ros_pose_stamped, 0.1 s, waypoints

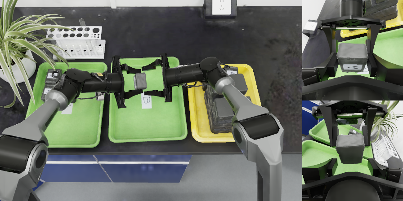R 453 33 156, 8 90 -42, 90 11 42, 72. L 429 64 188, 37 -77 -53, -89 -13 -44, 53. Camera -25 6 896, 48 1 -88, 2 -100 -1
right_pose: {position: {x: 0.4525, y: 0.0332, z: 0.1560}, orientation: {x: -0.469, y: -0.699, z: -0.473, w: 0.260}}
right_gripper: {position: 0.0716}
left_pose: {position: {x: 0.4286, y: 0.0640, z: 0.1880}, orientation: {x: 0.588, y: -0.646, z: 0.467, w: 0.138}}
left_gripper: {position: 0.0527}

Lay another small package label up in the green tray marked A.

right_pose: {position: {x: 0.4354, y: -0.0130, z: 0.1696}, orientation: {x: -0.424, y: -0.765, z: -0.449, w: 0.181}}
left_pose: {position: {x: 0.4251, y: 0.1131, z: 0.1623}, orientation: {x: 0.544, y: -0.724, z: 0.422, w: 0.044}}
left_gripper: {position: 0.0121}
